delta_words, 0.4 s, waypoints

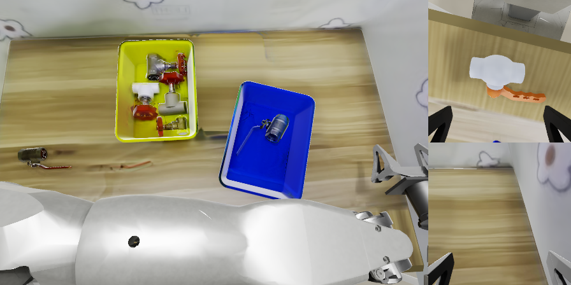R 427 498 115, -2 39 92, 100 -1 3, 89. L 216 512 -81, 6 99 -16, -97 2 -25, 89. Camera 605, 5 97 25, 100 -5 0

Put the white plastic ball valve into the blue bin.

L right 1 down 13 near 21 cw 7 tipleft 1 open 1
